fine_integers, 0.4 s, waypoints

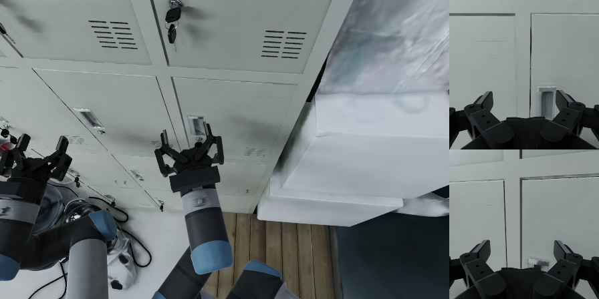R 644 251 564, 95 31 1, 31 -95 -1, 85. L 612 585 533, 100 0 -1, 0 -100 1, 85. Camera 349 140 1120, 41 3 -91, 7 -100 0
64369,25084,56377,-20400,-3119,-20545,8469,61196,58546,53278,22258,107,22140,8465

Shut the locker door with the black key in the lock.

63116,24964,55796,-20447,-3216,-20500,8453,61193,58559,53278,22265,118,22140,8472
